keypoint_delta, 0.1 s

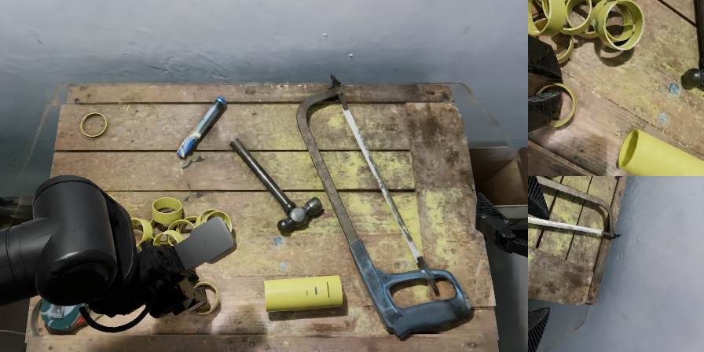R 335 622 233, -26 57 78, 94 -2 33, 95. L -116 808 111, 19 98 11, 50 0 -87, 17. Camera 823, 0 93 36, 100 0 0

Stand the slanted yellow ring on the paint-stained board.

R500500500504500501496500499 L500499500502499495498499503
